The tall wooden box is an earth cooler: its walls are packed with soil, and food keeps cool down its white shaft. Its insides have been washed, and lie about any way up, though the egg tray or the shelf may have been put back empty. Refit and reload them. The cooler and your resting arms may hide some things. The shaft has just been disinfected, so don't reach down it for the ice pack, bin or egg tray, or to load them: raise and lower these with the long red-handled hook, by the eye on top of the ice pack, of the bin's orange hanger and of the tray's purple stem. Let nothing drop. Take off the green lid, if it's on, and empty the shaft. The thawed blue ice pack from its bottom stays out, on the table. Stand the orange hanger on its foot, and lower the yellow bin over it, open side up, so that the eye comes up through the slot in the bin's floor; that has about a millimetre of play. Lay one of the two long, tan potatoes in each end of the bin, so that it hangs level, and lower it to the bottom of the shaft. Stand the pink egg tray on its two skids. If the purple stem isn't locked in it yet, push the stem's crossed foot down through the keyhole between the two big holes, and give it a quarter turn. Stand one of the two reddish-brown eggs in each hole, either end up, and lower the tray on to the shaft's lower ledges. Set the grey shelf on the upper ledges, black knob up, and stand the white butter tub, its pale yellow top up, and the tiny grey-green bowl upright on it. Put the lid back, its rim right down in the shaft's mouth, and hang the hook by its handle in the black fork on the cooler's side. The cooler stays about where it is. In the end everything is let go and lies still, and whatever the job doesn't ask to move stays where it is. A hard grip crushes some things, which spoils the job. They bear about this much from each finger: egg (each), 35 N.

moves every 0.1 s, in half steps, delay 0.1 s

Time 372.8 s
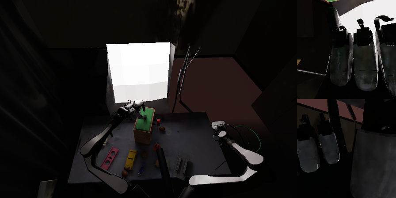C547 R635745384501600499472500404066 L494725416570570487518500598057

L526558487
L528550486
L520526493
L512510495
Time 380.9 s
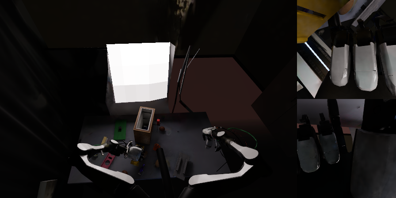C547 R614757370476592468496466406065 L488771354513599506593490466062

R354502451482464567509 L634452493552530459490
R346474466492470577514 L633464496552530462490
R347456476500470581513 L630470498552530462490
R366434494516474580516 L635474489553528458490
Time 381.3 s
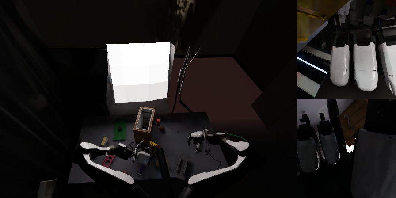C547 R586756362450571451536466413072 L512761355541582539580487442062

R382422509527478578513 L638480481552528456490
R407452498520490555511 L639492478552530459490
R425490479510496532509 L640500479552532459490
R457508476501498513507 L618502488540526467490
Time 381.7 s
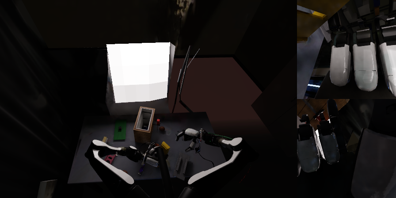C547 R565745363429553453555498416081 L536757354569547556565495424062

R479504486497498505506 L595502492528520475490
R496500498499500501505 L554498494515512484490
R500498503500500500505 L524498497505504493490
L506496497
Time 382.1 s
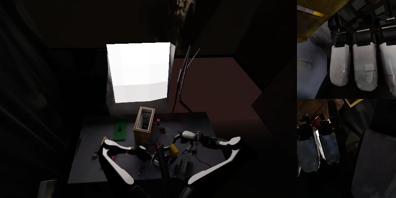C547 R561746359428549451556499417083 L550758352580527554555501417062

L500496500
L500496500
L500496500
L500496500
hold
R490510492501502499500
R478520485
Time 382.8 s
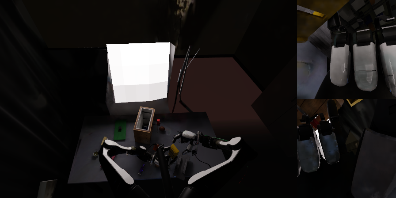C547 R561746360428549451556500417084 L551758352580526554555501417062

R470524476499502501500
R466522474
R467518478498502504500
R470514481
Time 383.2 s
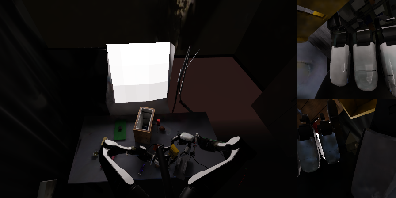C547 R557750357428552454555502416084 L551758352580526554555501417062

R481508488
R489502494
R496500498499500501460
R496500498500500500460
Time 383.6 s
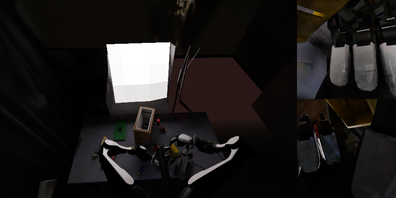C547 R554751356427550454555502416080 L551758352580526554555501417062

R497502497500500500460
R499502499500500500460
R499500499500500500460
R499500499500500500460
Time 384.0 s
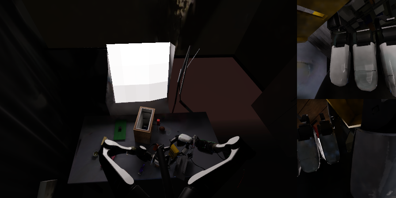C547 R554751356427550454554502416063 L551757352581526553555502416062

hold
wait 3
L500500500499500501530
L499500501499500501530
L501498501500500500526
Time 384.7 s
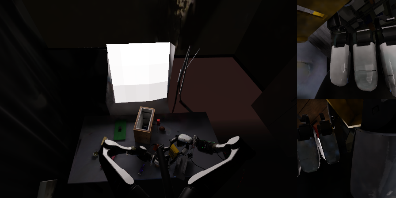C547 R554751356427551454554502416063 L551757352580526554555501417067

L500502497500502500514
L499504496500500500509
L499504496500500500506
L499502499500500500505
